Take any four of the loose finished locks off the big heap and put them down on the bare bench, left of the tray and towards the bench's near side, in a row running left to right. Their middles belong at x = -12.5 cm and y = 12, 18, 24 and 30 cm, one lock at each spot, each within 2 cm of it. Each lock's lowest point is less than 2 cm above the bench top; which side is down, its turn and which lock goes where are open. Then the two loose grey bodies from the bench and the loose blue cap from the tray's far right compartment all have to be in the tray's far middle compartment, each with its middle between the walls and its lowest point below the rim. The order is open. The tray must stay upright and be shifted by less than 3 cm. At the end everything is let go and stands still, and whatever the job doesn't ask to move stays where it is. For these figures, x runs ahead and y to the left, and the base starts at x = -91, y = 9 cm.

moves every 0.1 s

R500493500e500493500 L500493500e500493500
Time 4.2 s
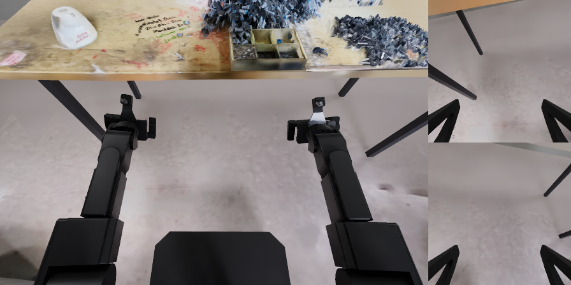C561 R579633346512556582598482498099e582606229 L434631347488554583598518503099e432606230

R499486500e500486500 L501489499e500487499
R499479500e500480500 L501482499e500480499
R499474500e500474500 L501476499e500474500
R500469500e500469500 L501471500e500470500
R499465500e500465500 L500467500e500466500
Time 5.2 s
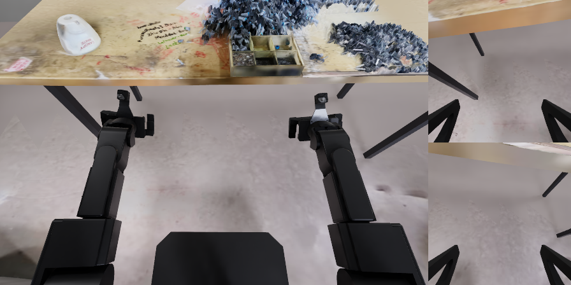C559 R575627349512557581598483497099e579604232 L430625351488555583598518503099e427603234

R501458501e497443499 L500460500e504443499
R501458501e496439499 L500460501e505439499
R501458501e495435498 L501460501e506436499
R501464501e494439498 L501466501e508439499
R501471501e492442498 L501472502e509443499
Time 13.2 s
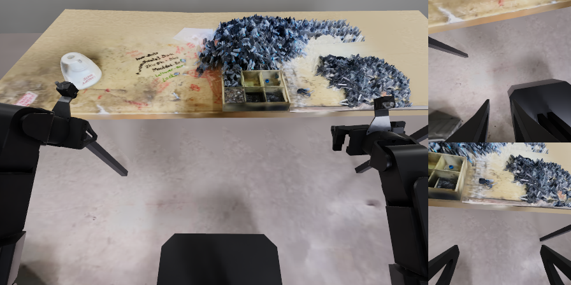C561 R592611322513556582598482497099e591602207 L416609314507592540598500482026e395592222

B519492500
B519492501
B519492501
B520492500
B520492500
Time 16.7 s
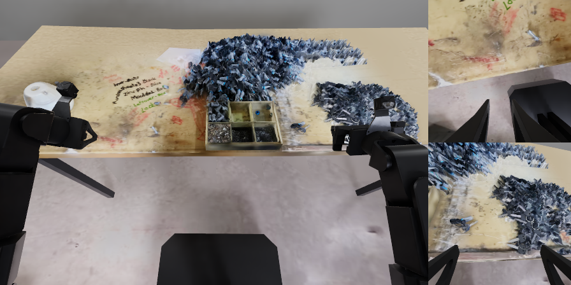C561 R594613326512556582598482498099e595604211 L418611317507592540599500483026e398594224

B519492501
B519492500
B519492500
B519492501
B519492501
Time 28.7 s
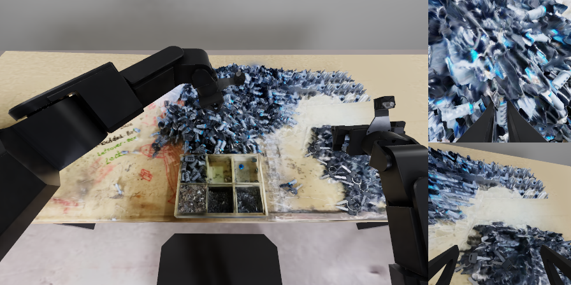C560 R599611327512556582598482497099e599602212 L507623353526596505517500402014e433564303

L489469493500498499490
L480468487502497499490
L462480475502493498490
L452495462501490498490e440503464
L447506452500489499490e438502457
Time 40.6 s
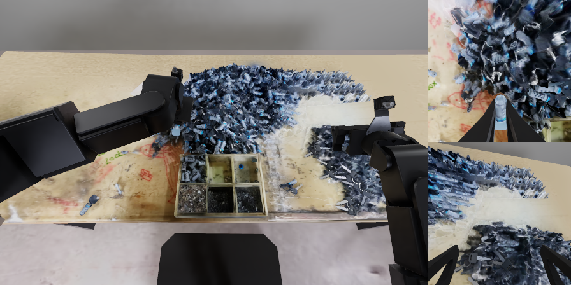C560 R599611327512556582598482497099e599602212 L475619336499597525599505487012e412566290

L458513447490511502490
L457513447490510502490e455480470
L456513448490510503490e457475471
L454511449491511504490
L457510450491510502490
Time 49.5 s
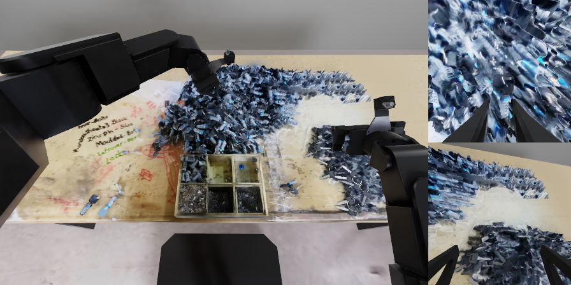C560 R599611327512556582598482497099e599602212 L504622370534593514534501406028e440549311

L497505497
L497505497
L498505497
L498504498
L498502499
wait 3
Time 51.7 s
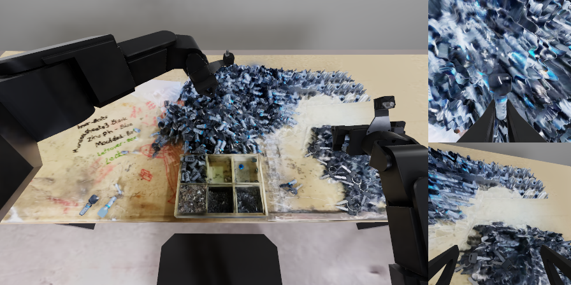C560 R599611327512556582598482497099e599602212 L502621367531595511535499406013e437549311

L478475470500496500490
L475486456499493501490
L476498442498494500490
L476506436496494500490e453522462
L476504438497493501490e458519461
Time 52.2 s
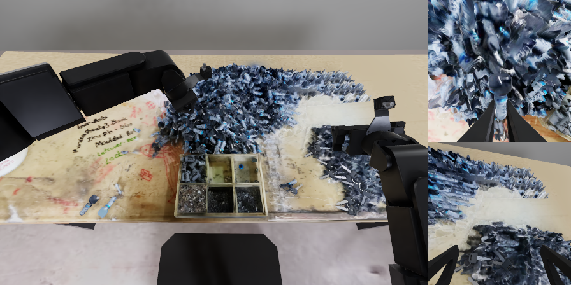C560 R599611327512556582598482497099e599602212 L484620346522597512552498415013e411554296

L475501443498492501490
L473501443498493501490
L471502445498492502490
L470504443498492502490
L472503443498492502490
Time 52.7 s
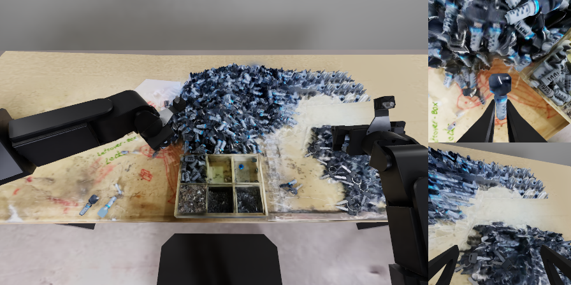C560 R599611327512556582598482497099e599602212 L467625320514598511568499427013e394557279

L471504442497492502490
L471504443497492502490
L470505444497491502490
L470506443496491503490
L471509445496492503490
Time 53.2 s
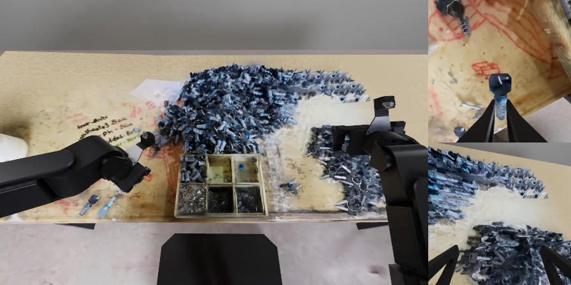C560 R599611327512556582598482497099e599602212 L450630294506599508581500442013e383555261

L474511448497492502490
L479516460497493502490
L486521470497495502490
L495521488e502511490
L498520496e504512494
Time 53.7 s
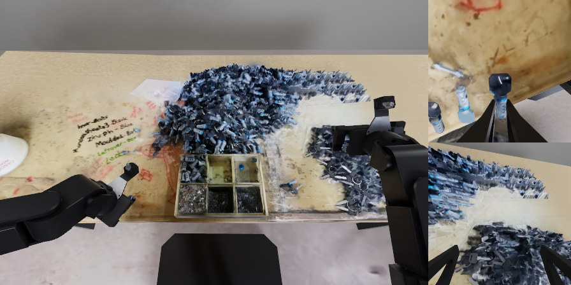C560 R599611327512556582598482497099e599602212 L441641278501600504586501449013e379555252

L503511502
L505501506
L504497505
L504497505
L504497504
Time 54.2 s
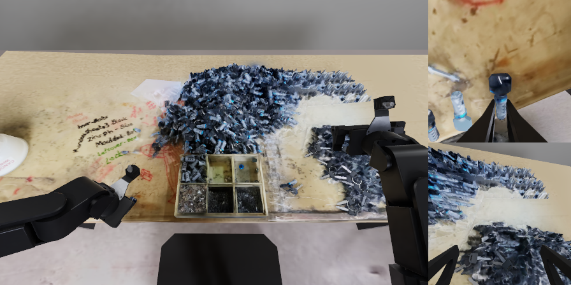C560 R599611327512556582598482497099e599602212 L441643279501600504586501450013e380557252

L504498503
L504498502
L503498502
L502499502
hold
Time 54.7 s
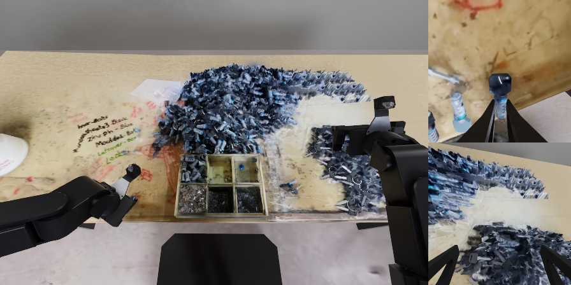C560 R599611327512556582598482497099e599602212 L442643279502600504586501450013e380557252

hold
hold
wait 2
L500499500500500500517
L500499500500500500517
L500499500500500500515
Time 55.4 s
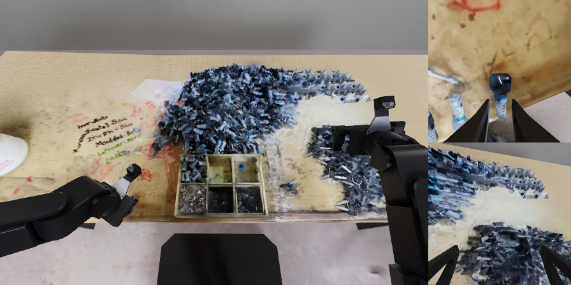C560 R599611327512556582598482497099e599602212 L442643279502600504586501450026e380557252

hold
hold
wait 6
L501488501
L502476503
L515467518502509497500
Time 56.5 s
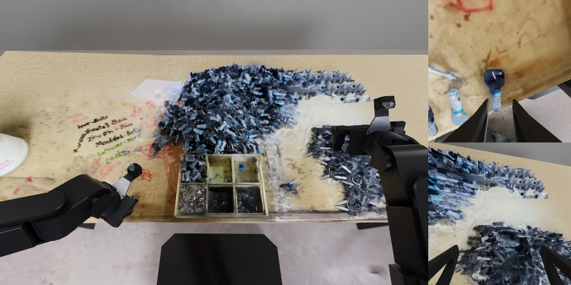C560 R599611327512556582598482497099e599602212 L444638279503600502585499447028e380557253

L523464534504516496500
L531467549505520496500
L541472552505524494500
L546477556505525493500
L539479556504523495500
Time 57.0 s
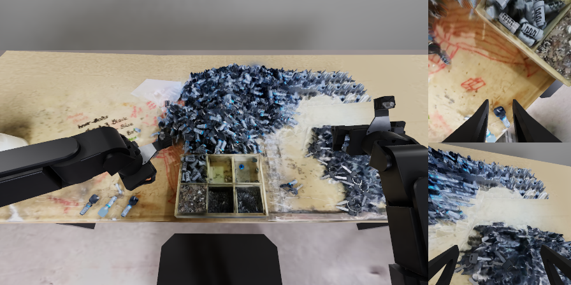C560 R599611327512556582598482497099e599602212 L463624299514599504555496417028e386555268

L537479557504522496500
L538479557504523496500
L539479557504523496500
L538480557504522496500
L535485553503520496500
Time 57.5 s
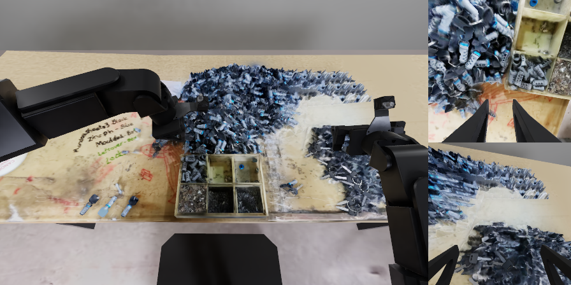C560 R599611327512556582598482497099e599602212 L482614322524597503516499401028e400553288

L531490548502517497500
L522502538500509499500
L516511531
L505520516
L499523507
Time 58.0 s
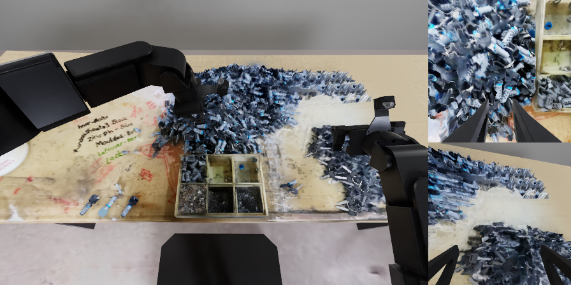C560 R599611327512556582598482497099e599602212 L494615338529596501499501400028e416551301

L496515501
L497509498
L500506495
L501506495
L501506495
L501506495
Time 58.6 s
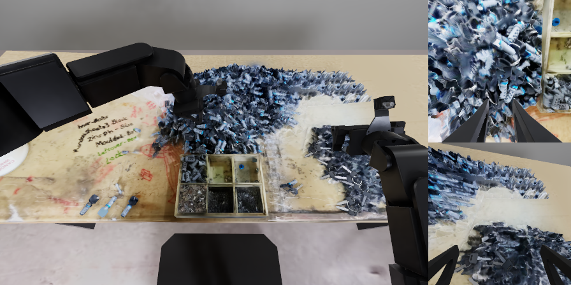C560 R599611327512556582598482497099e599602212 L494617339528596501500501400028e416551301

L500505496
L500502498
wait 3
L501502499
L503505499
L504507498
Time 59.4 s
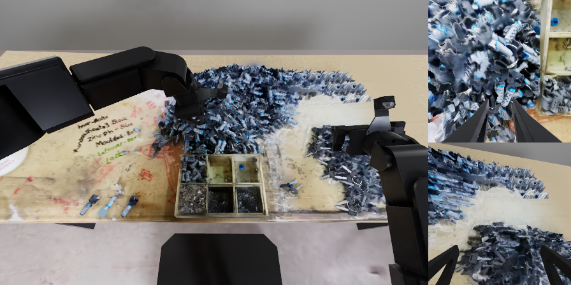C560 R599611327512556582598482497099e599602212 L494619338528596500499500400028e417552301

L503505499
L502504499
L502504500
L504506499
L503505499
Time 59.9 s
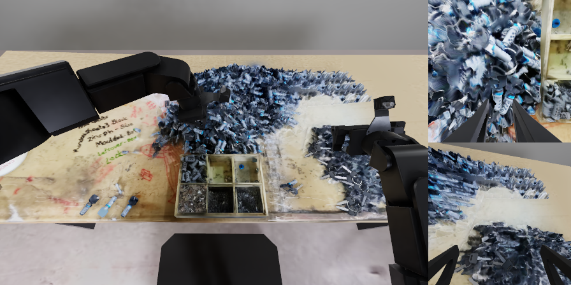C560 R599611327512556582598482497099e599602212 L496621337528596500499500400028e418554301

L501505500
L499506501
L499506501
L500507500
L500507501
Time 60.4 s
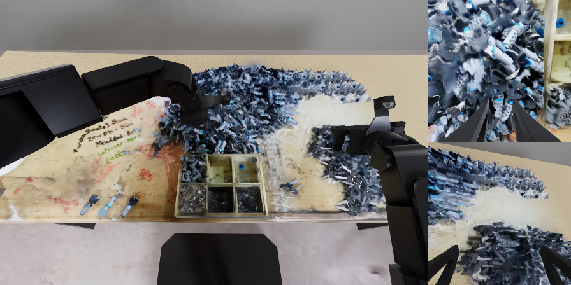C560 R599611327512556582598482497099e599602212 L497624338528596500500500400028e419555301

L500507500
L500505501
L501504502
L500500500
hold
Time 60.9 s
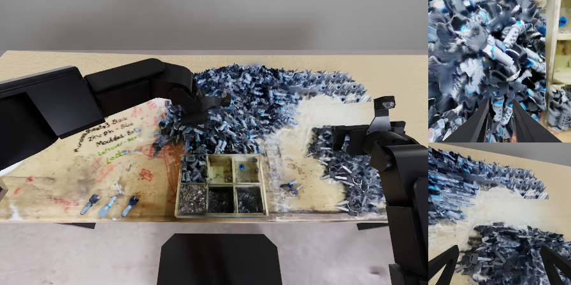C560 R599611327512556582598482497099e599602212 L497625338528596500499500400028e420556301

hold
hold
L500498500500500500492
L501495501500500500492
L500495501500500500494
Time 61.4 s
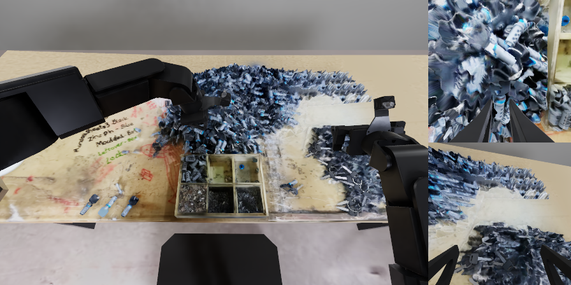C560 R599611327512556582598482497099e599602212 L496625338527596500500500400020e420556301

L501495501
L500496502
L500496502
L500496502
L500496502
L500497502
L500498501
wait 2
L500501499
L500503497
L499504499
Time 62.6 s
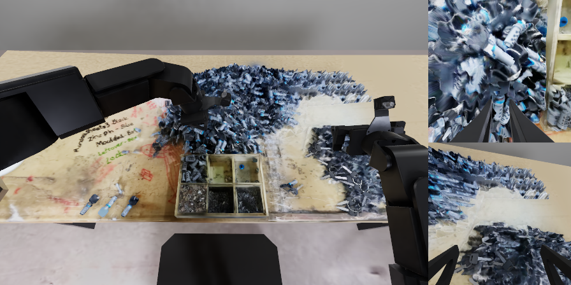C560 R599611327512556582598482497099e599602212 L497625338528596500500500400020e420556301

L499505502
L498505502
L498504502
L499503500
L500503500
L500503500
L500503500
L500503500
L500500500
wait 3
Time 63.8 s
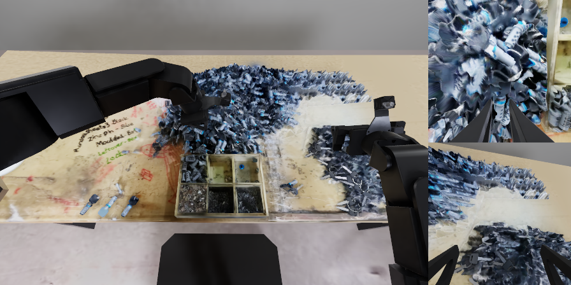C560 R599611327512556582598482497099e599602212 L497625338529596500500500400020e420556301

L501500500500500500479
L500500500500500500479
L500498500500500500487
L500498500500500500487
L499498501500500500487
L500498500
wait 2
L500498500
hold
L499488500
L499476500
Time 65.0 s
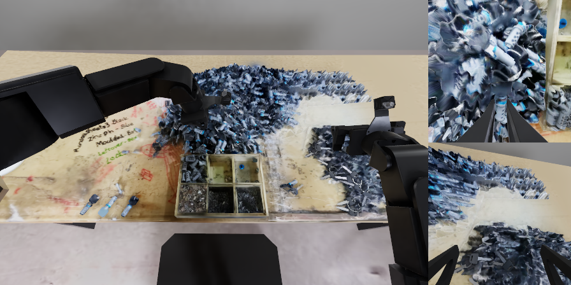C560 R599611327512556582598482497099e599602212 L497624337528596499501498400013e419556301

L494473491501499499490
L485473486503496499490
L472487470502487500490
L468498457501480499490
L467512439499479498490
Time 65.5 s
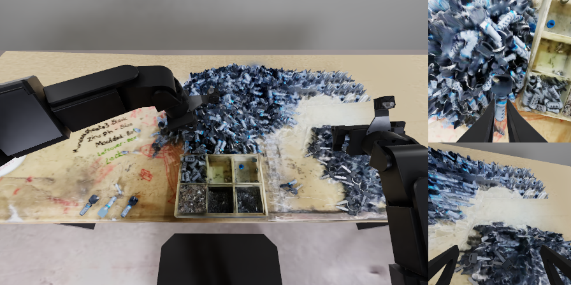C560 R599611327512556582598482497099e599602212 L487618327527596508525501403013e405556290

L467515436499479499490
L468512438499478499490
L469509442501477499490e468515442
L468511441500477499490e471513441
L469512439499477498490
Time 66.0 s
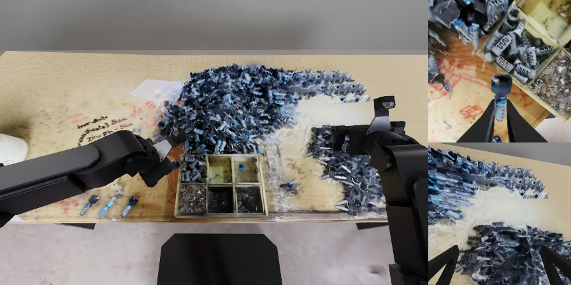C560 R599611327512556582598482497099e599602212 L470627300521596519565501424013e389565265

L469513446500477499490
L470515448499478499490
L478521460499483500490
L482524471500486500490
L490523488501492500490
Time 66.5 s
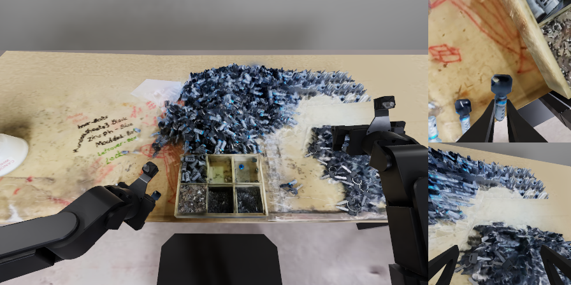C560 R599611327512556582598482497099e599602212 L460637281516596525586499448013e384568247

L493523494
L496513503
L499505501
hold
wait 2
L500501499500500500517
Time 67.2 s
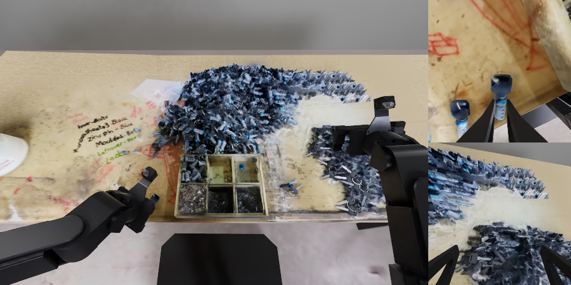C560 R599611327512556582598482497099e599602212 L458641281514596525586500449014e384569246

L500500499500500500517
L500500500500500500515
hold
hold
hold
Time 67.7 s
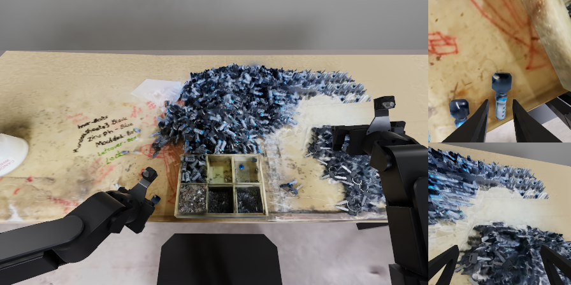C560 R599611327512556582598482497099e599602212 L458641281514596525586500449028e384568246

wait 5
L499489501
L498479502
L492473515500508501500
L484472527501516502500
L471476544503520505500
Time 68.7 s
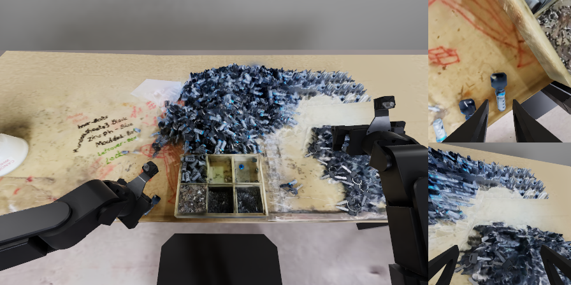C560 R599611327512556582598482497099e599602212 L459635282518596519579497438028e382564248

L468483545502523507500
L465490546502524508500
L465492545501524507500
L463492545500523507500
L464493544500522508500
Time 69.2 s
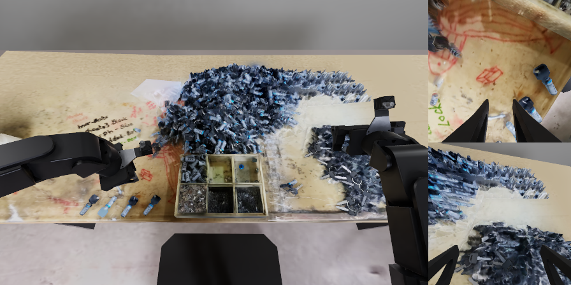C560 R599611327512556582598482497099e599602212 L447630301518598507535501406028e379550259

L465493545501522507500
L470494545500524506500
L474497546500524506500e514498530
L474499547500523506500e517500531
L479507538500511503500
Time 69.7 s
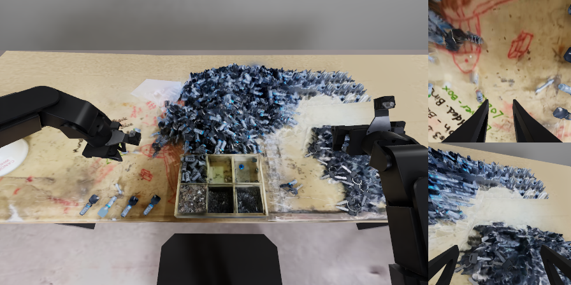C560 R599611327512556582598482497099e599602212 L435631317511599498490499401028e384547271

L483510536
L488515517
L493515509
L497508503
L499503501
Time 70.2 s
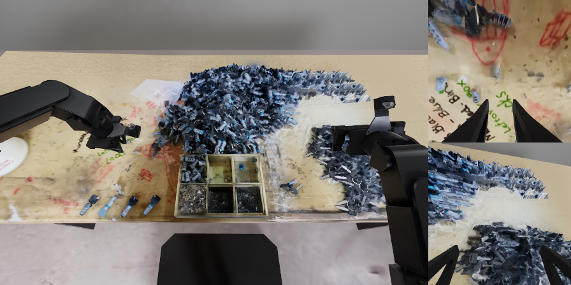C560 R599611327512556582598482497099e599602212 L432636325510599500490501400028e388550275

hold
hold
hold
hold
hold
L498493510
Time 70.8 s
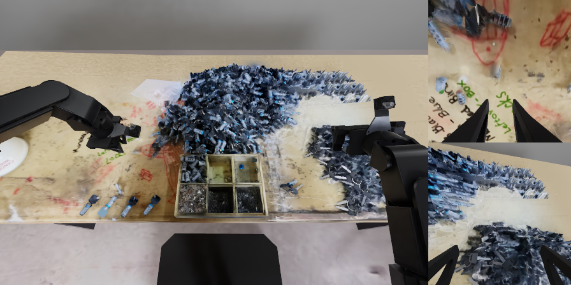C560 R599611327512556582598482497099e599602212 L432636325510599500491501400028e388550275

L498487520500499500500
L497481534
L497475545503497500500
L496488540503497500500
L495501530
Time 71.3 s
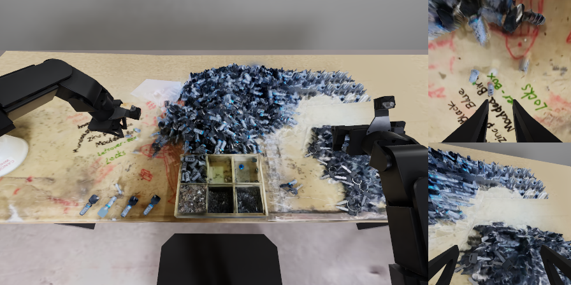C560 R599611327512556582598482497099e599602212 L431633337511599499492500400028e393548283

L495511515
L497512510
L497506505
L498501502
L499497502
